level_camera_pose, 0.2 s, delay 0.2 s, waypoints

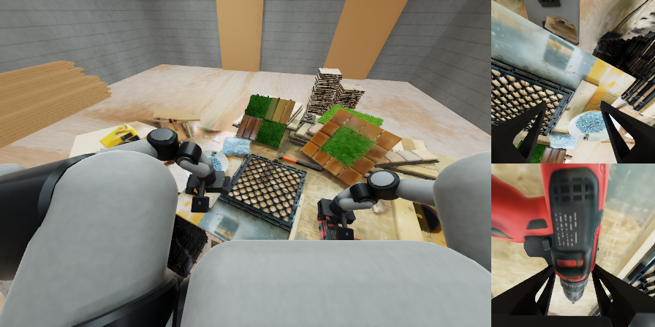R 322 566 238, -1 100 0, -98 -1 18, 57. L -117 449 278, 0 100 0, -100 0 2, 89. Base. Camera 597, 0 72 69, 100 0 0
R580641309499600500402499518057 L471612319500600500400500502089 B500500500

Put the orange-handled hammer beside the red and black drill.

R580642310499600500402499518079
